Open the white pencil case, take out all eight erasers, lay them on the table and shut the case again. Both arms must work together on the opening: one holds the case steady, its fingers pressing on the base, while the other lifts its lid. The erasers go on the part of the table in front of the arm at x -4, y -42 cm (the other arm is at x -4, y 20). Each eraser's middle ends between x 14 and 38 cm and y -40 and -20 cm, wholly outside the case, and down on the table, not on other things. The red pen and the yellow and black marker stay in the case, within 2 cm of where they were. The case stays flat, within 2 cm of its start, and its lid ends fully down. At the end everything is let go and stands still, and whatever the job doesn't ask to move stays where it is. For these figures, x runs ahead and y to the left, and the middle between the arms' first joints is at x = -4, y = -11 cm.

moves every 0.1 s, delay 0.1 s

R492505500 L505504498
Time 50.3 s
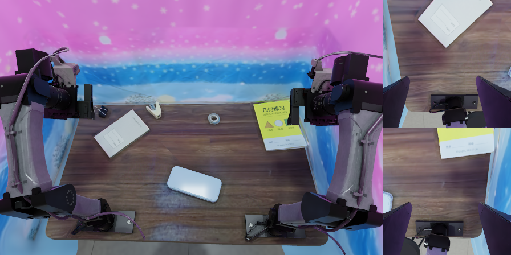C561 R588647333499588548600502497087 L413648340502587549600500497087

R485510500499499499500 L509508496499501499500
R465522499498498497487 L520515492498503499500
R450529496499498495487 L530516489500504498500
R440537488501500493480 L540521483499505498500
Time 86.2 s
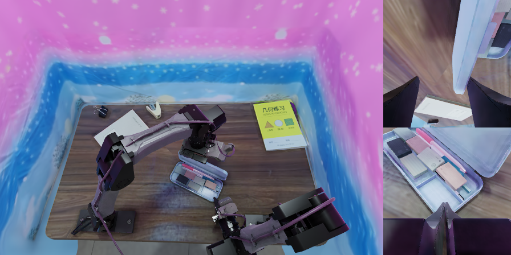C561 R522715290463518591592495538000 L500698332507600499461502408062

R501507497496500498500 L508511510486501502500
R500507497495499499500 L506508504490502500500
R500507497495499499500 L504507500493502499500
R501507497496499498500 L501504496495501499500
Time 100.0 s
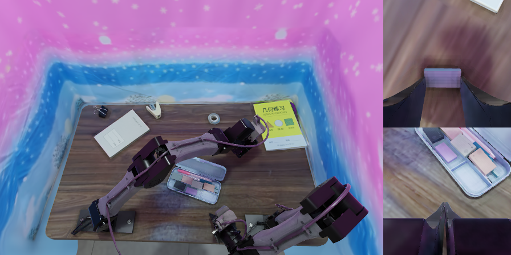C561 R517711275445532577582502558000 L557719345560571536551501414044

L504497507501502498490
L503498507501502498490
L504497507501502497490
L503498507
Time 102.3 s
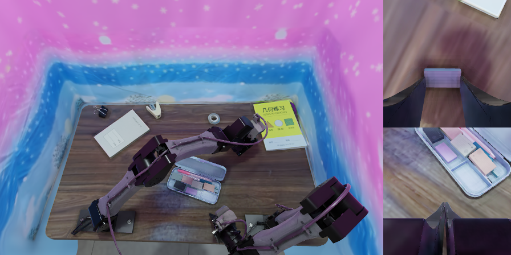C561 R517711275445532577582502558000 L558719347562570535549501413044

L501499499500500500515
L501499499500500500511
hold
hold
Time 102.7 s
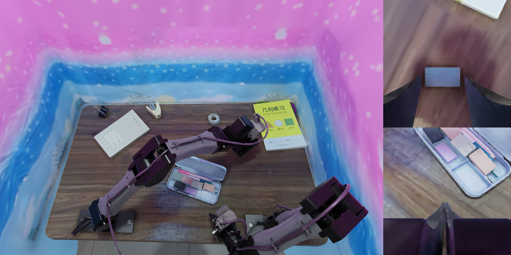C561 R517711275445532577582502558000 L558718347563570535549501413057

hold
L500492500500500499500
L501483501501500498500
L492469495500498498500
L483455488499495498500
L463442475497489499500
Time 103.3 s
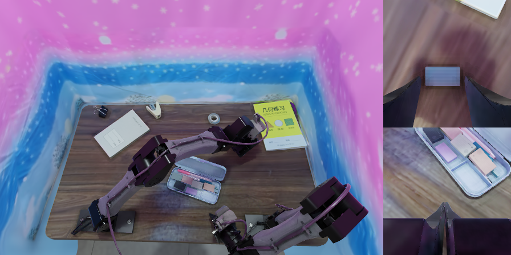C561 R517711275445532577582502558000 L557718346562570535549501413057

L447432465495483499500
L438432457493480500500
L436440452492478501500
L434451451491477502500
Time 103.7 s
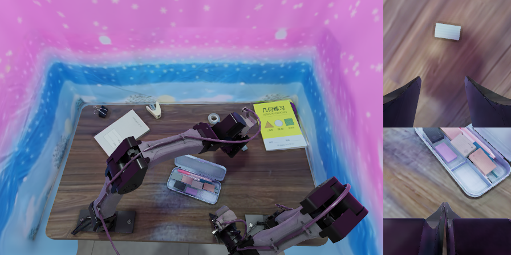C561 R517711275445532577582502558000 L540698337554574539561497421057

L431460451491475503500
L429482451490474503500
L428500450491474503500
L431529453491475503500
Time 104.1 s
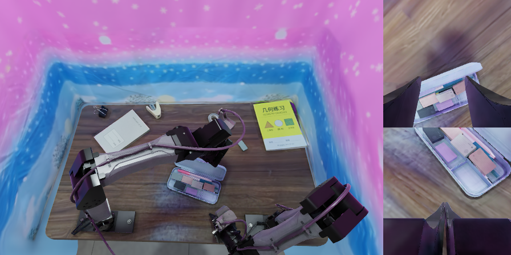C561 R517711275445532577582502558000 L518686321541581542577494436057

L436549457491476504500
L442559462492478504500
L448560466493480504500
L464546477495486504500
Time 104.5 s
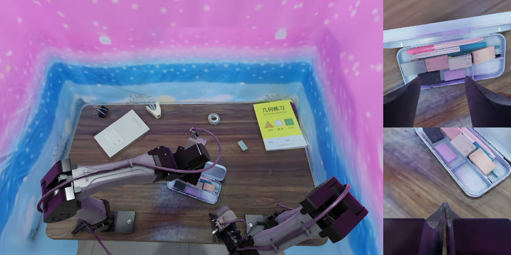C561 R517711275445532577582502558000 L498701308526588540589494454057

L478534487497490505500
L489518494499494503500
L490514495500496504500
L489512495500498504500
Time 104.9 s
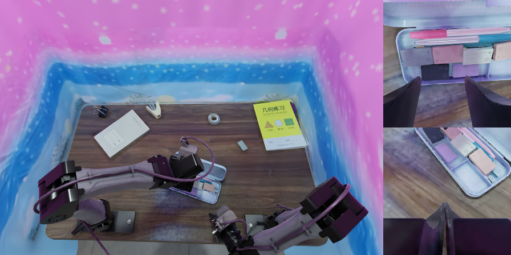C561 R517711275445532577582502558000 L493709305521590539593494463057

L489511495501499503500
L489510495501499503500
L489510495500499504500
L492506497
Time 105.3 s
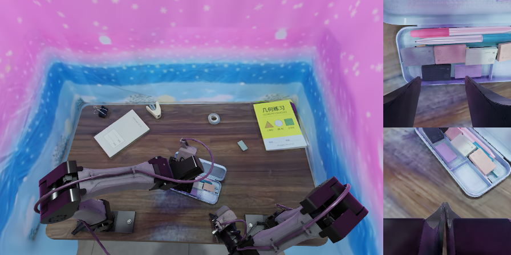C561 R517711275445532577582502558000 L492711304520590539593496464057

L495503498
L495502498
L498501499
hold
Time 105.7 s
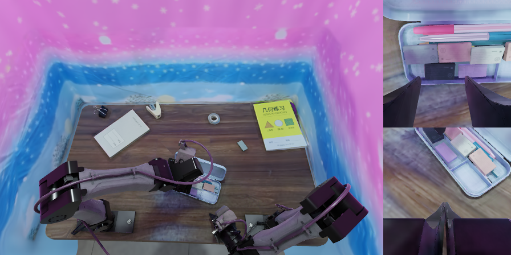C561 R517711275445532577582502558000 L491712304518590540593497464057

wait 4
L500505500500501502500
L500510500499503504500
L499514500499503505500
L498516500498502506500
L499514500499502505500
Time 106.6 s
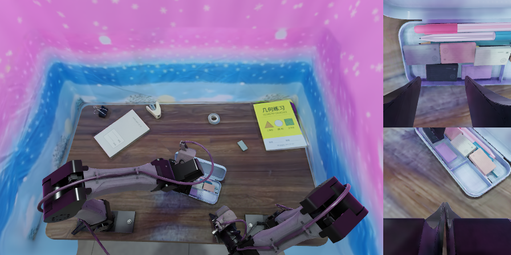C561 R517711275445532577582502558000 L490715303515591539593500464057

L499512500499502504500
L500507500500502502500
L501504501
L502503501
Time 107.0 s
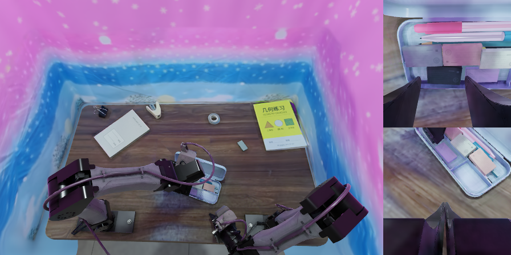C561 R517711275445532577582502558000 L489717303512592538593503464057

L502503501
L502503501
L502503501
L501503501
L500502501
